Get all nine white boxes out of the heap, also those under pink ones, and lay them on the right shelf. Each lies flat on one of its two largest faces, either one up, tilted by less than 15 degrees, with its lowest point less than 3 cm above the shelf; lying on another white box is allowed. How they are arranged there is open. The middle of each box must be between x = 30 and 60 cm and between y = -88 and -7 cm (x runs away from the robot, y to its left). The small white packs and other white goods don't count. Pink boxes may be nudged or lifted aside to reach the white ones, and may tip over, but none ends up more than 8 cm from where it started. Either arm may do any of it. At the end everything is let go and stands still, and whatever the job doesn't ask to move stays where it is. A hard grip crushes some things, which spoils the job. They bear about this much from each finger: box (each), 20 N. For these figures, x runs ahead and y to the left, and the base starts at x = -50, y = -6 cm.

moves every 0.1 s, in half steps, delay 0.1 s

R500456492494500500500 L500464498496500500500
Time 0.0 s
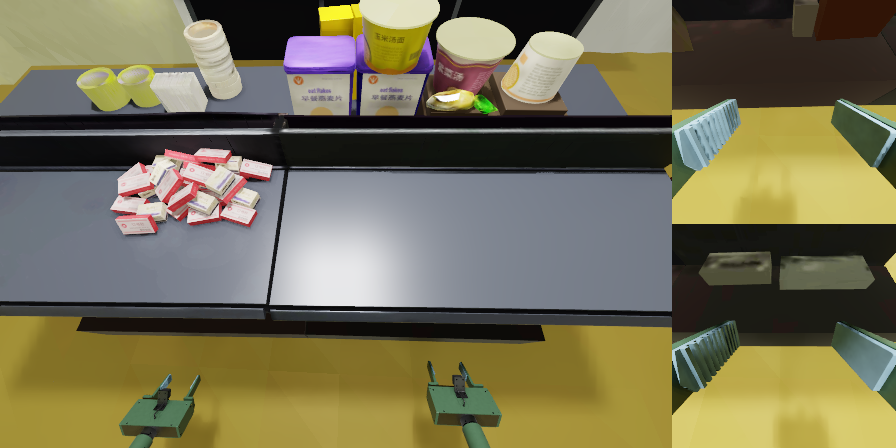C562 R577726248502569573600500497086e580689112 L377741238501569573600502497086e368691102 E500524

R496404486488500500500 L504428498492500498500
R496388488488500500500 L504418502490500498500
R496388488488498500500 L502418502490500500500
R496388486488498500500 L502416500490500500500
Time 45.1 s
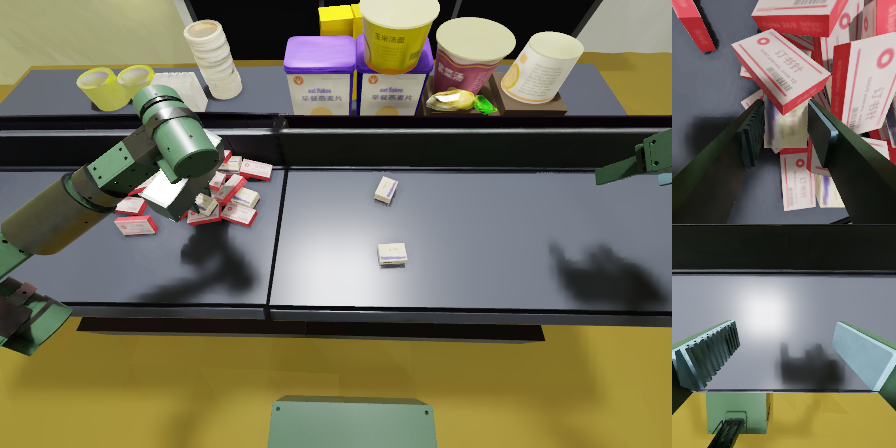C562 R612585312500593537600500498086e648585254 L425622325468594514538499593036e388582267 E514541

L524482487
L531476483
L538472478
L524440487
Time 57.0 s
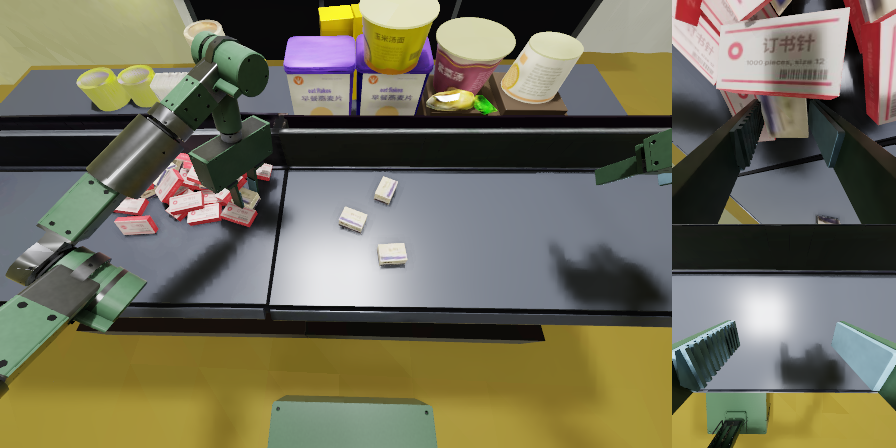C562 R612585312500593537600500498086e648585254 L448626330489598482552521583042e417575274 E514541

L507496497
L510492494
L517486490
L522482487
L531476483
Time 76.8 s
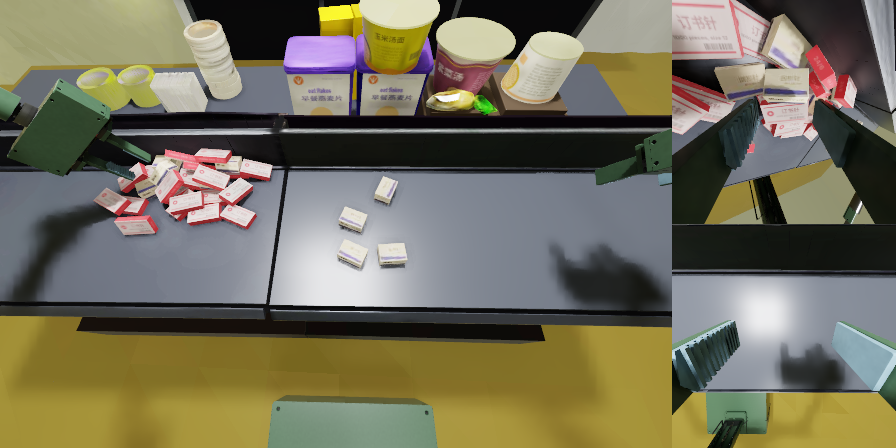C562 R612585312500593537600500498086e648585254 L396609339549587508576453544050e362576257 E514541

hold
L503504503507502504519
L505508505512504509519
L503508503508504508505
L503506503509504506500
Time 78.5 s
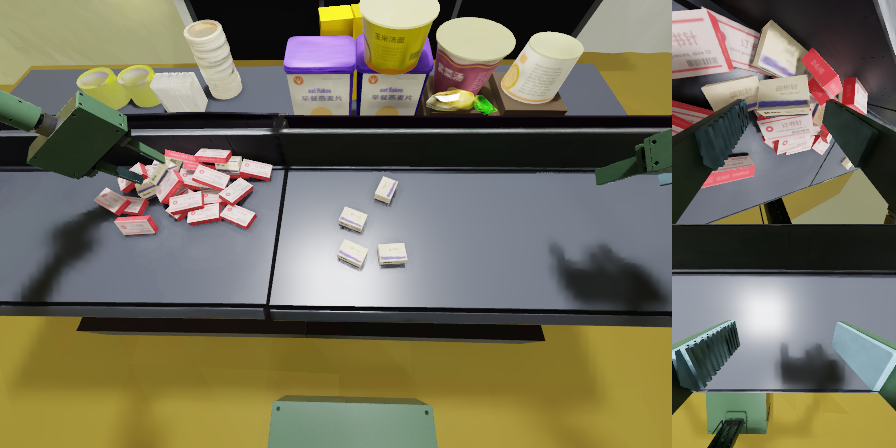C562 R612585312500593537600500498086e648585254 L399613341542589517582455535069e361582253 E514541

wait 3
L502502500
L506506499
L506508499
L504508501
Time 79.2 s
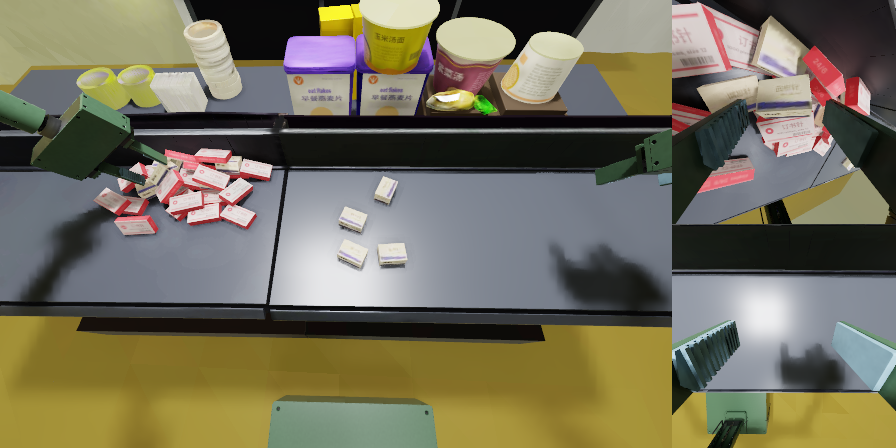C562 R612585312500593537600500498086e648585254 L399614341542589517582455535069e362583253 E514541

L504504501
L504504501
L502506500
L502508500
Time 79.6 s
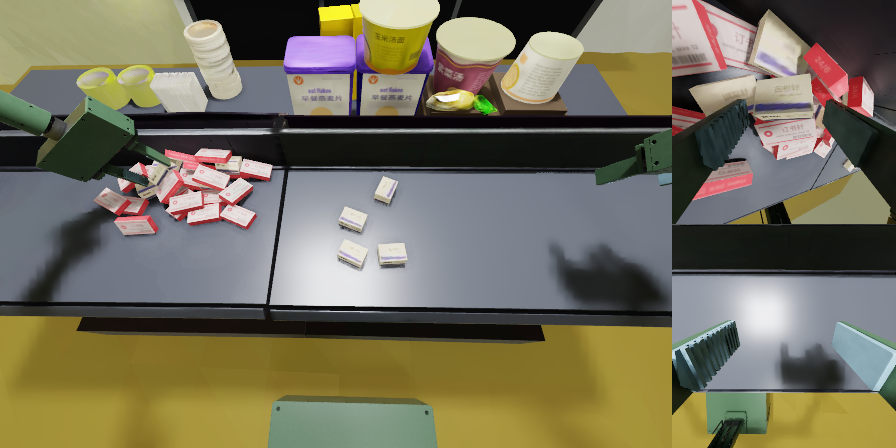C562 R612585312500593537600500498086e648585254 L400615341542589517582455535069e362583253 E514541

L504508501
L503506503
L502504500
hold
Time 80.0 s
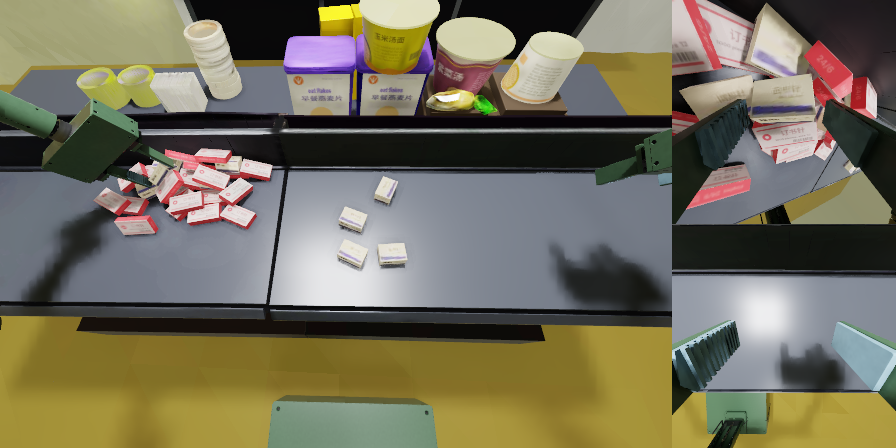C562 R612585312500593537600500498086e648585254 L401617342542589517582455535069e362584253 E514541

hold
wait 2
L500500500502500500495
L500500500502500500495
L500500500500500500491
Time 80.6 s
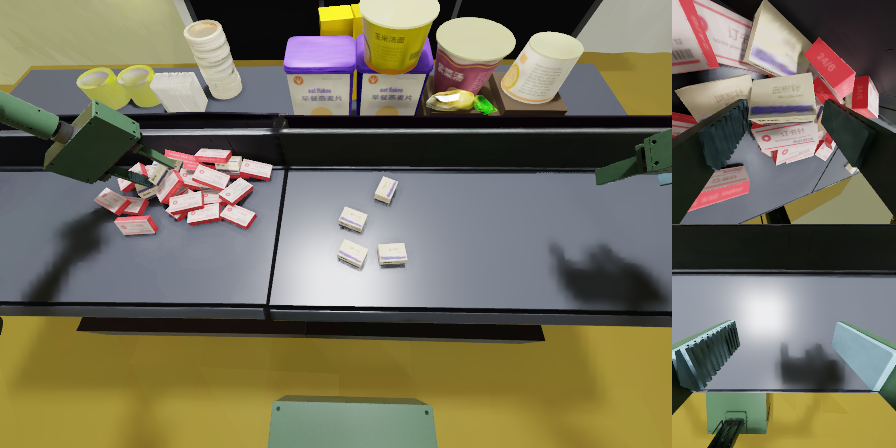C562 R612585312500593537600500498086e648585254 L401617342542589517582455534066e362585253 E514541

L500498500500500500491
L500498500500500500491
L500500500500502500491
L500500500500500500491
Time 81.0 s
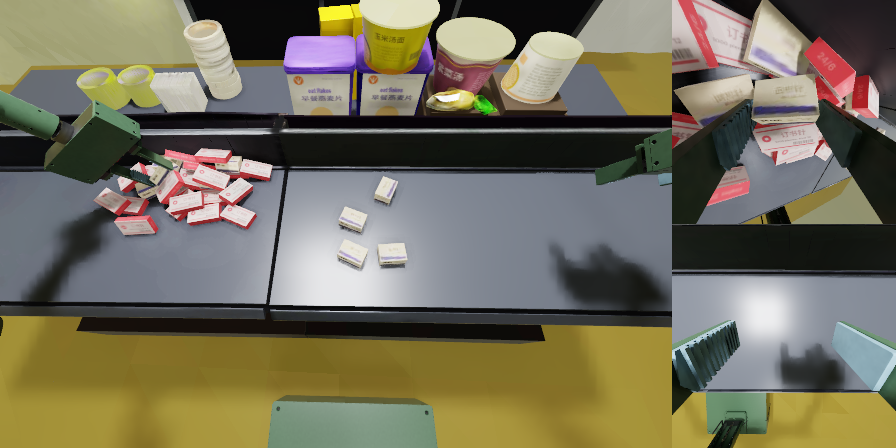C562 R612585312500593537600500498086e648585254 L401617342542589517582455534056e362585253 E514541

L500498500500500500495
L500500500500500500495
L500498500500500500495
L500496500500500500505
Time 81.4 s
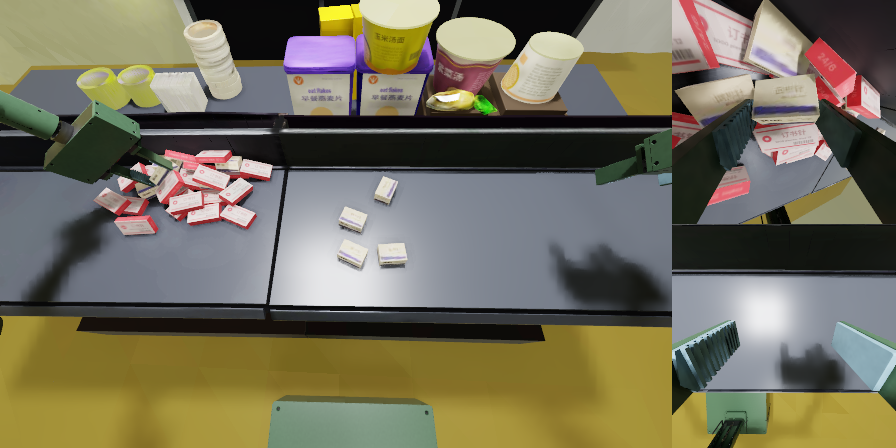C562 R612585312500593537600500498086e648585254 L401617342542589517582455534056e362585253 E514541

L500492502
L500486500
L500476500
L500470500
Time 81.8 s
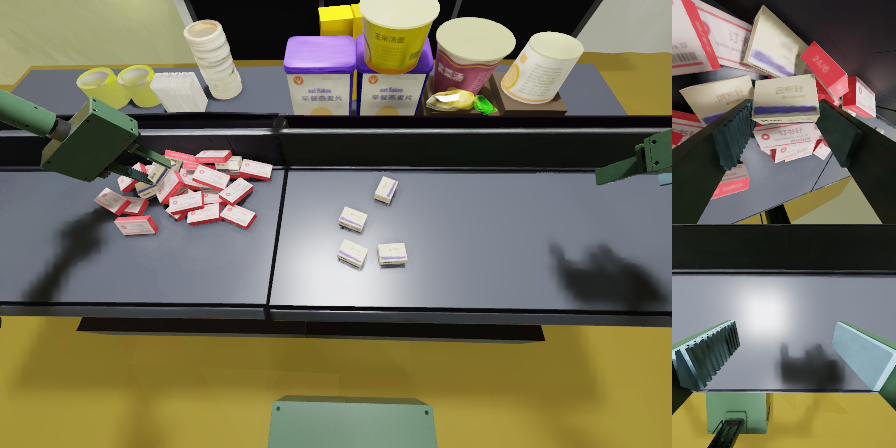C562 R612585312500593537600500498086e648585254 L401616342542589517582455534056e362584253 E514541

L502454500
L500442500
L500426500
L500412502
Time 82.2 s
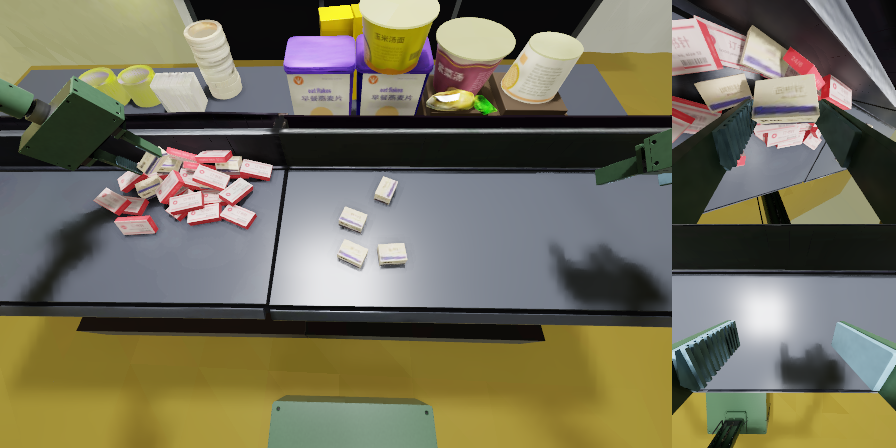C562 R612585312500593537600500498086e648585254 L401607342541589517583455534056e363579256 E514541

L528428494512506511500
L555448484524510520500
L564458480526510522500
L560458481526510522500
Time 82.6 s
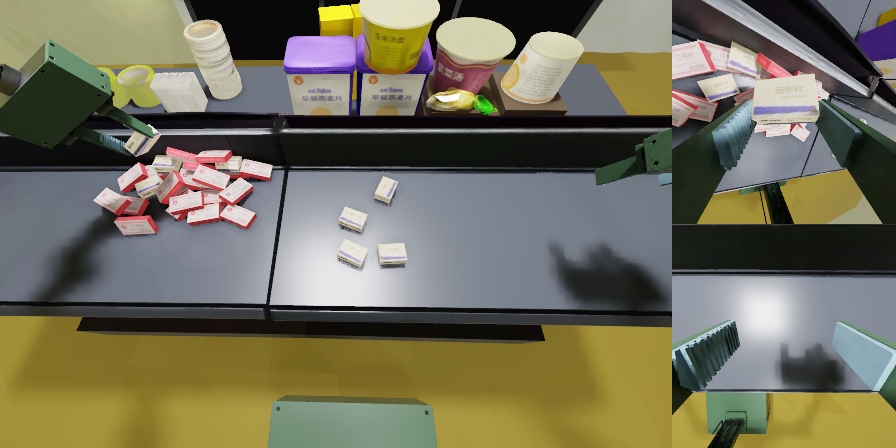C562 R612585312500593537600500498086e648585254 L408590340534591526588460526056e363574258 E514541

L562458482526512522500e526510512
L562458482526510522500e533508518
L536476488516506512500
L509496496
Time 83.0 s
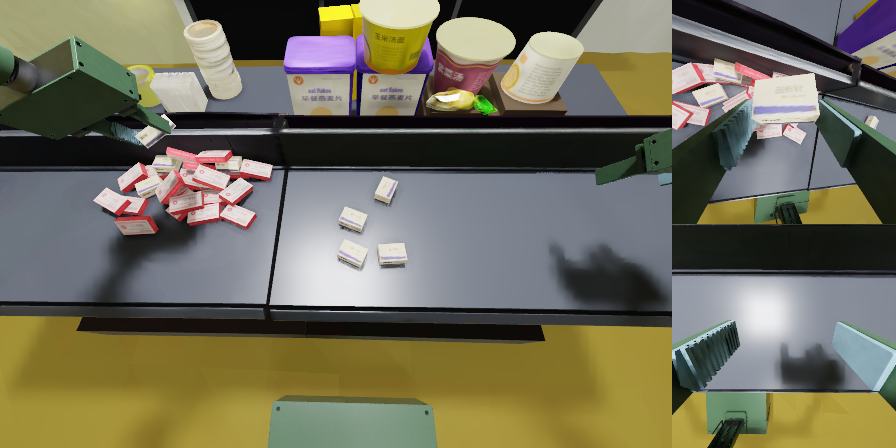C562 R612585312500593537600500498086e648585254 L420583336522589539595470514056e368575260 E514541

hold
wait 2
L505506503e507502504
L526526512499502504500e526514510
L552552522500504510500e554528517
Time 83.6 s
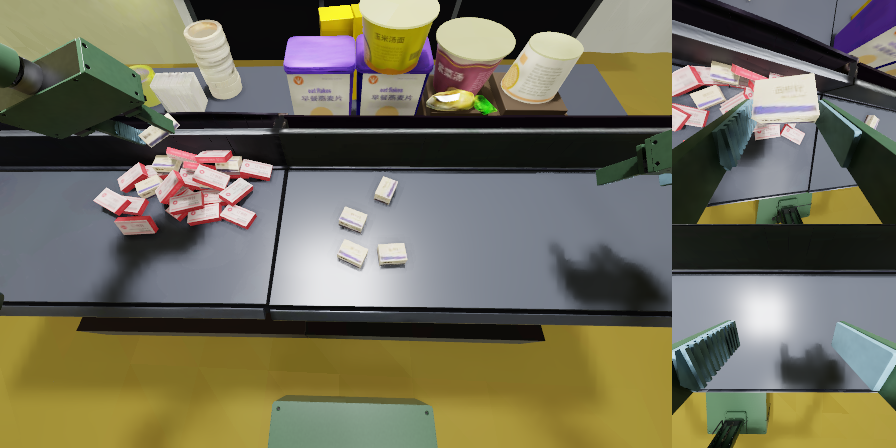C562 R612585312500593537600500498086e648585254 L423583336521589541595472512056e370577261 E514541

L582572527501506513500e577542520
L607586525503510515500e598552519
L627594519504512519500e616558515
L644592509506514520500e628558507
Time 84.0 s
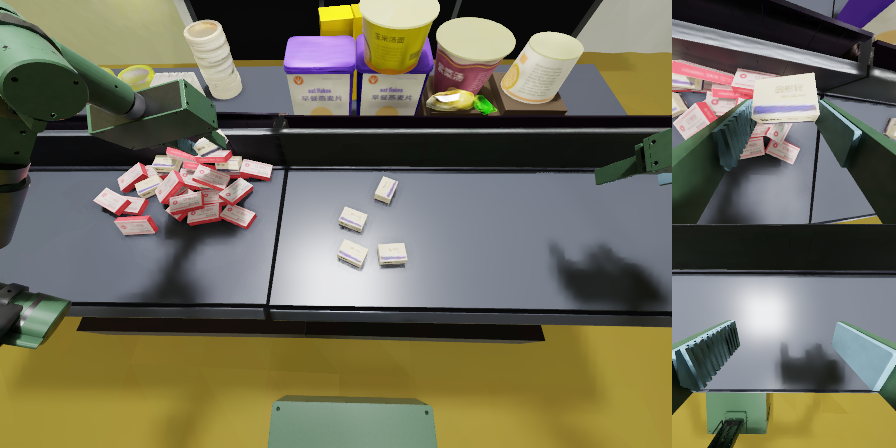C562 R612585312500593537600500498086e648585254 L441599342513590541598483507056e387586265 E514541

L659582498510518521500e638556497
L663568487513520522500e641552486
L663548479516520518500e636542478
L657530471517518516500e626532472
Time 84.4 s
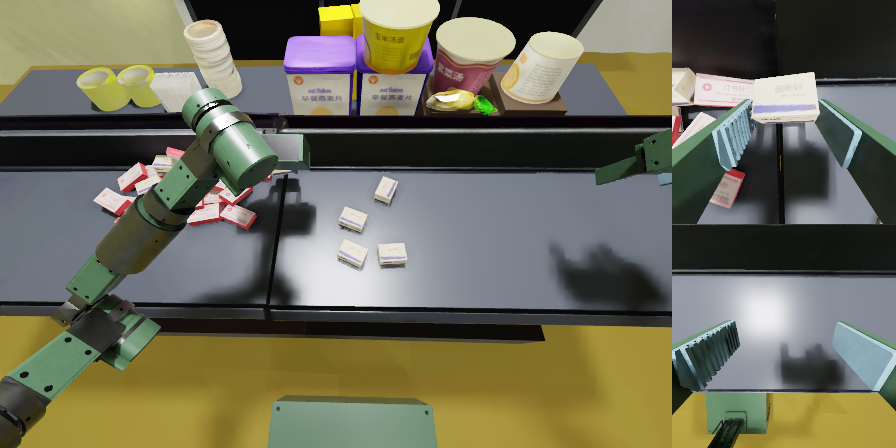C562 R612585312500593537600500498086e648585254 L469614342505588547600497495056e413596264 E514541

L641514467515518514500e614522469
L616500468516516510500e591516470
L588494473513510505500e568510475
L553494484507506504500e540504485
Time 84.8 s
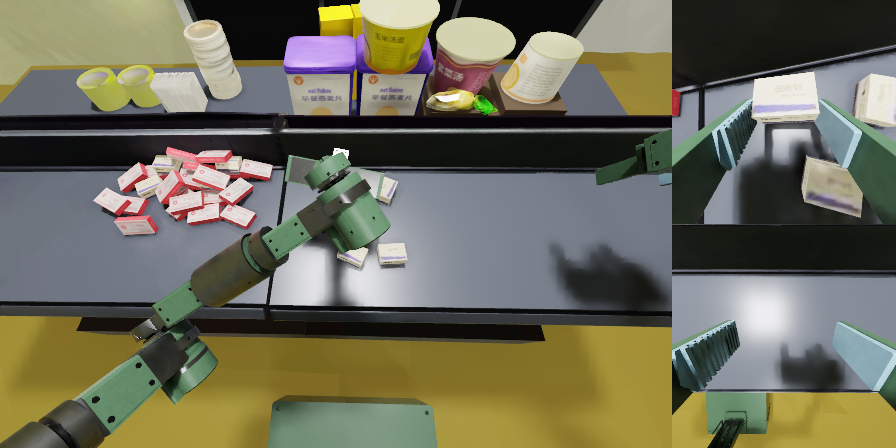C562 R612585312500593537600500498086e648585254 L502618335503581558598510481055e438602258 E514541

L520496492e516500493
L504498499
hold
hold
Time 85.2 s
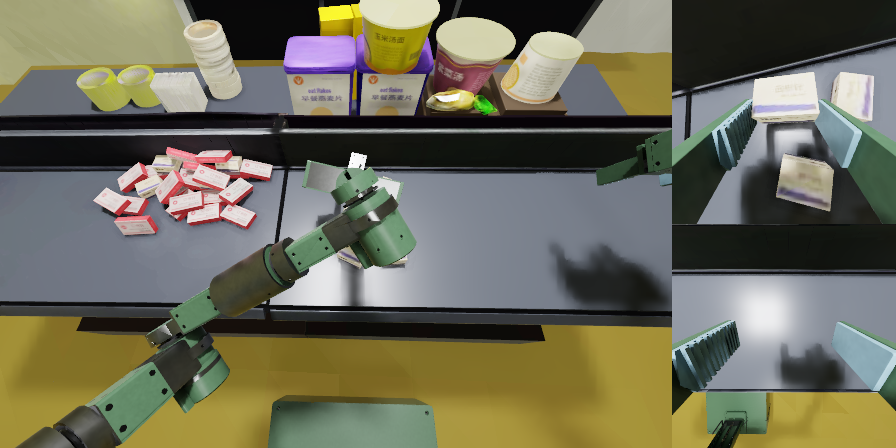C562 R613585311500593537600500498086e648585253 L507617334503580560597512479055e442602257 E514541

hold
L500506500
L500510500
L500510498
L500510500
L500510500
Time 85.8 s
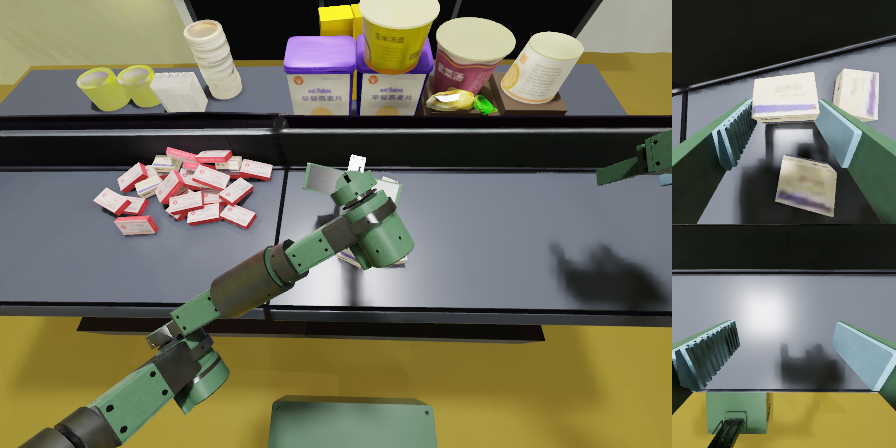C562 R613585311500593537600500498086e648585253 L507619334503580560597511479055e442603256 E514541

L500508500
L500508500
L500510500
L500510500
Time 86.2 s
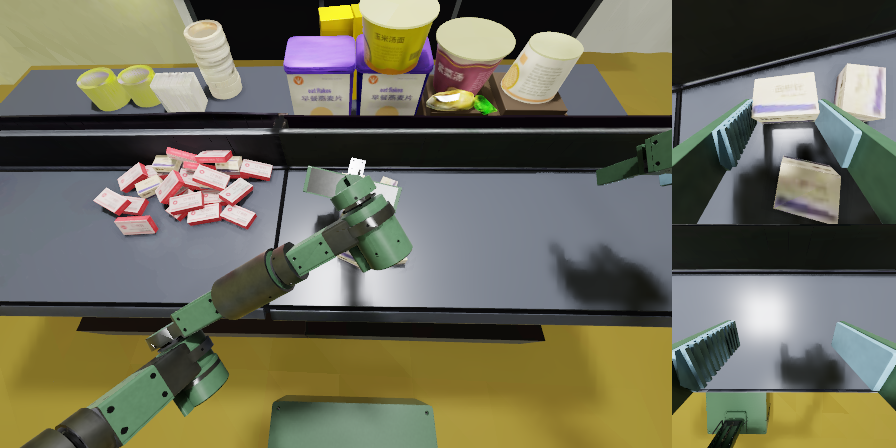C562 R613585311500593537600500498086e648585253 L507621334503580560597512479055e442604255 E514541

L500508500
L500508500
L500508500
L500508500
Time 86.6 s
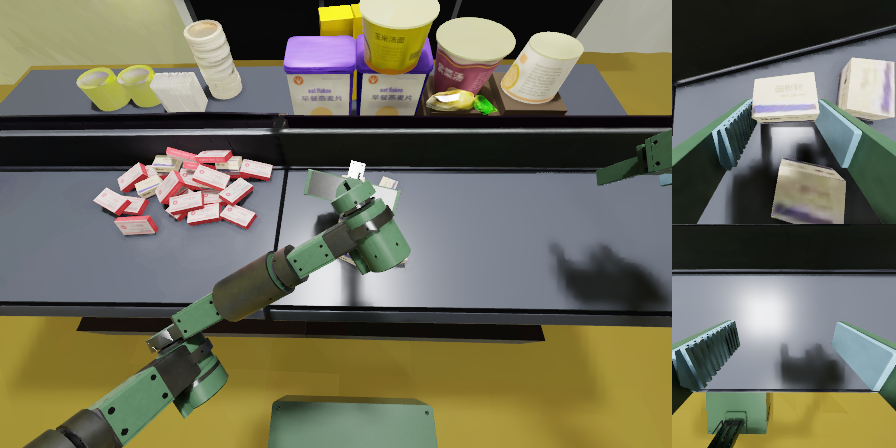C562 R613585311500593537600500498086e648585253 L507623334503580560597512479055e441605255 E514541

L500508500
L500504500
hold
hold
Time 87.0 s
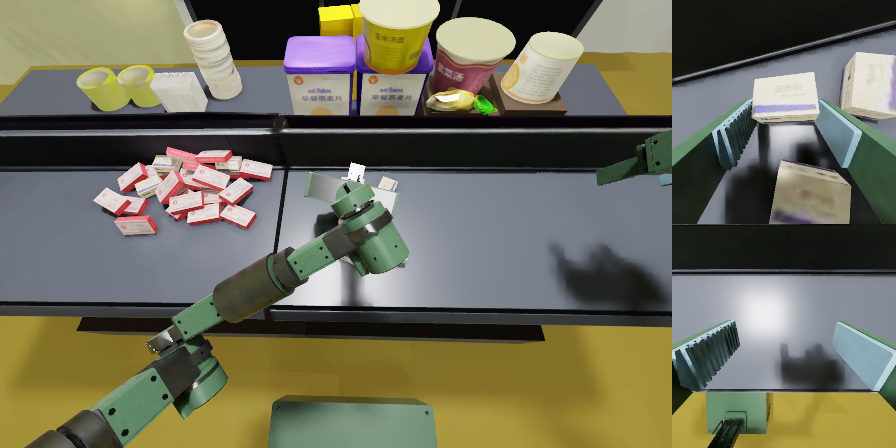C562 R613585311500593537600500498086e648585253 L507624334503580560597512479055e441606255 E514541

hold
L500500500498500500514
L500500500498502500511
hold
hold
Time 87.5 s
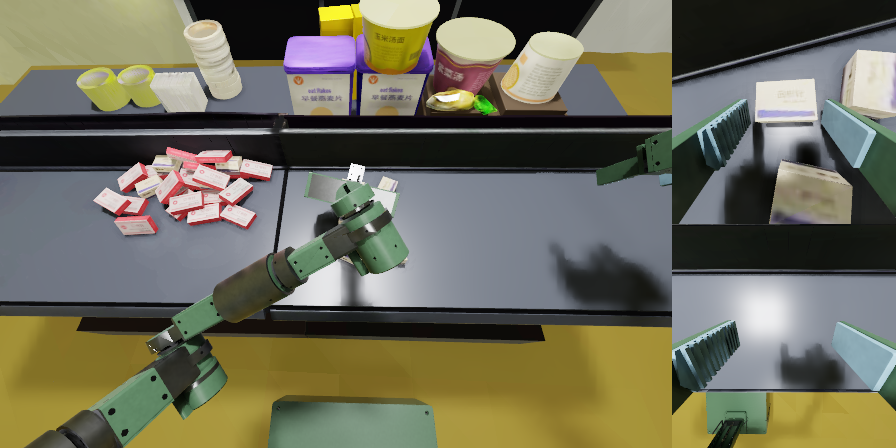C562 R613585311500593537600500498086e648585253 L507625334503581559597512479067e441606255 E514541

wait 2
L499478485
L499458469
L501434480
L501414496
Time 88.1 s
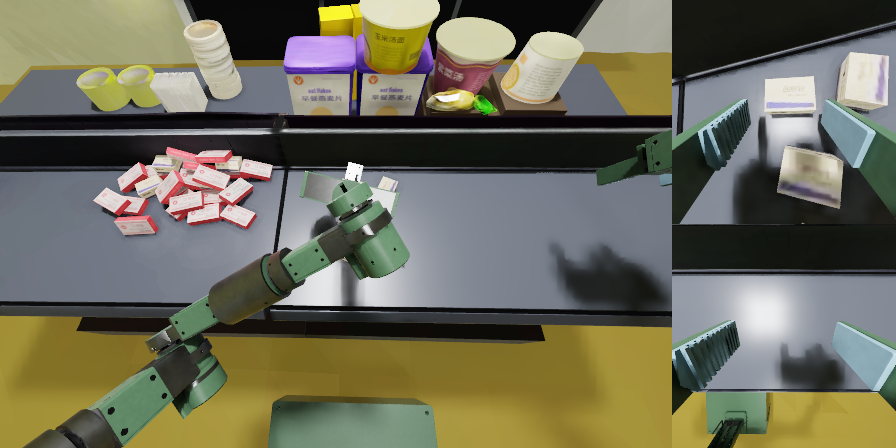C562 R613585311500593537600500498086e648585253 L506619331503581559597512479067e441604255 E514541

L466422488491488496500
L432438476479478493500
L426446473477476493500e481458530
L424446472477476493500e473452535
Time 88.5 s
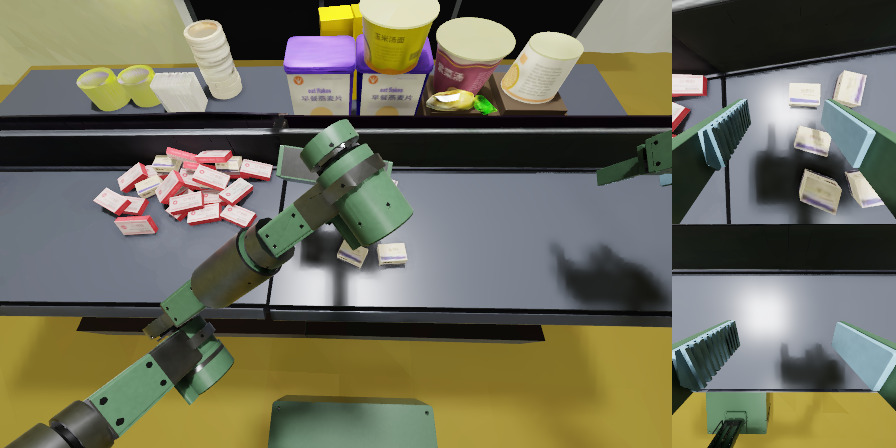C562 R613585311500593537600500498086e648585253 L497604326500586550599507489067e444597260 E514541

L420442473477476495500
L422444472475476494500
L458466486486488497500e483470519
L492490498e483486511
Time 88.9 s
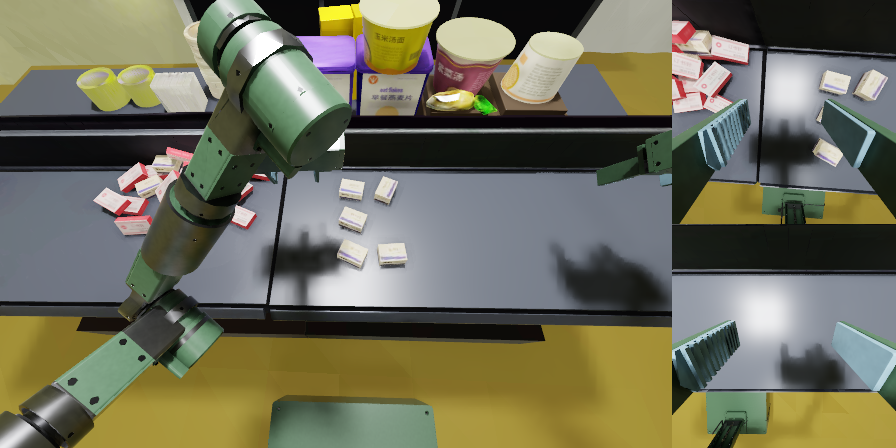C562 R613585311500593537600500498086e648585253 L482594321496594535600502505067e440589265 E514541

hold
hold
hold
L483508510498498501500e485498505
L437528535490496506500e445492514
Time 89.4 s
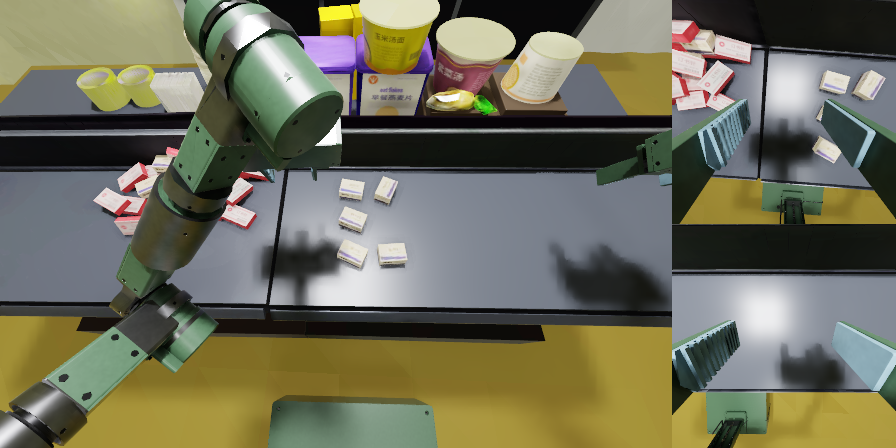C562 R613585311500593537600500498086e648585253 L480593321496594534600502506067e436587267 E514541

L373550561481490510500e398484526
L315558574475484509500e358470527
L268554574472476504500e332458519
L243538558472470498500e324446505
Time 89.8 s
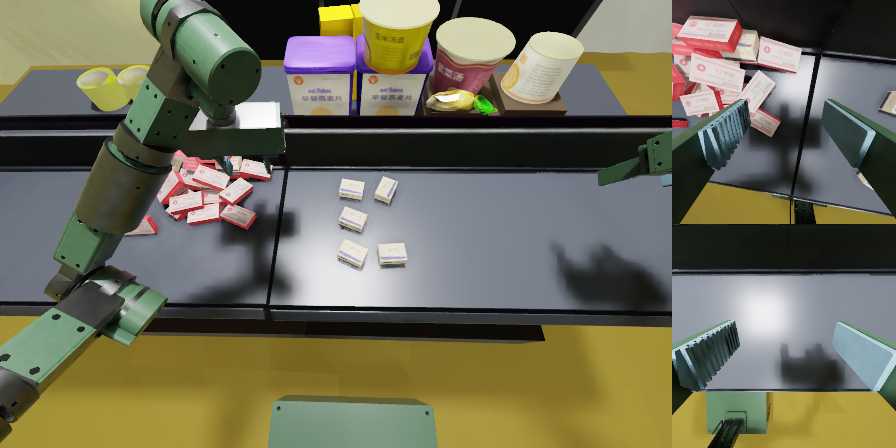C562 R613585311501593537600500497086e648585253 L457602332490597521599508511067e419584271 E514541

L246518536478468489500e332440490
L272502518485468484500e351442478
L321492504489472483500e386448476
L389488499496482489500e430466482
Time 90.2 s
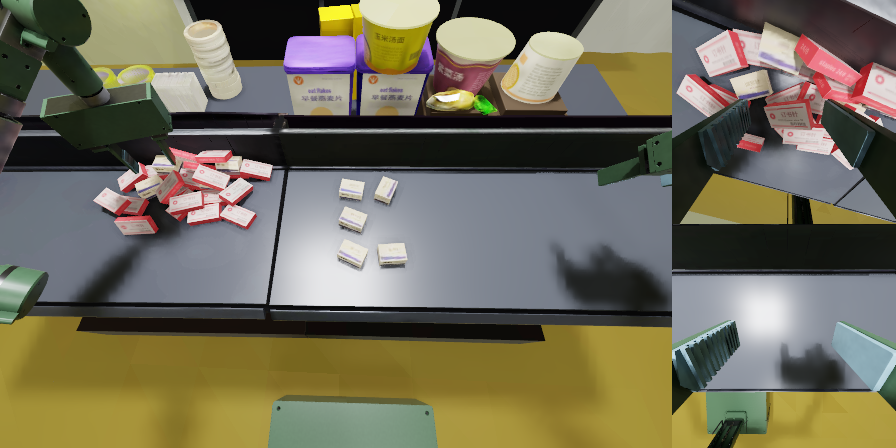C562 R613585311501593537600500497086e648585253 L404608340494600502594505532067e384572269 E514541

L457494498499492496500e473488492
L494498499
hold
hold
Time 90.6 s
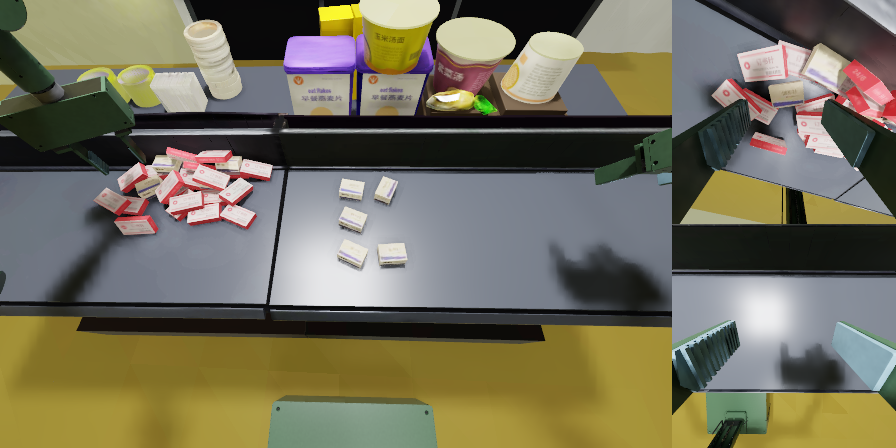C562 R612585312500593537600500498086e647585254 L389607340499600499591501541067e375568266 E514541

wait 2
L500512500
L500522502
L500524502
L500522500
